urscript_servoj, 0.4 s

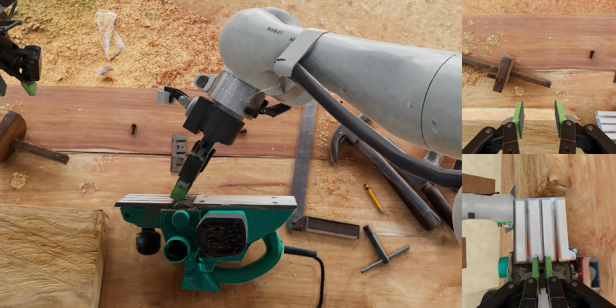R joints -11 58 43 -88 16 99 -49, 440 82 97, -74 49 -46, 50 -5 -86, 9. L joints -16 9 21 -117 -4 124 6, 574 349 211, 0 0 -100, 3 -100 0, 44. Camera 174 -15 865, 41 1 -91, 4 -100 0
servoj([-0.1912, 1.0115, 0.7531, -1.5285, 0.2714, 1.7272, -0.8563]) # right
rq_move(228) # right
servoj([-0.2827, 0.1561, 0.3672, -2.0376, -0.0721, 2.1680, 0.1076]) # left
rq_move(128) # left

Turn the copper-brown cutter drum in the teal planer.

servoj([-0.2032, 1.0105, 0.7602, -1.5410, 0.2643, 1.7179, -0.8573]) # right
rq_move(231) # right
rq_move(127) # left
